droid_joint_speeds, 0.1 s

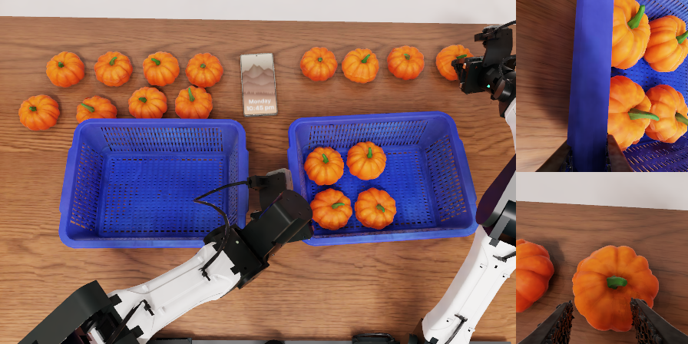R joints -23 140 111 -14 -27 -20, 607 -426 79, 77 16 -61, 17 -98 -4, 36. L joints -52 89 44 -1 -6 -62, 268 -50 92, 53 -45 -72, 6 -82 56, 17. Camera 46 35 896, 35 -1 -94, 1 -100 1

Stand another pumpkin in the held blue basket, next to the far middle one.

[0.01, 0.02, 0.01, -0.05, 0.03, 0.00, 0.60, 0.00, 0.00, 0.00, 0.00, 0.00, 0.00, 1.00]
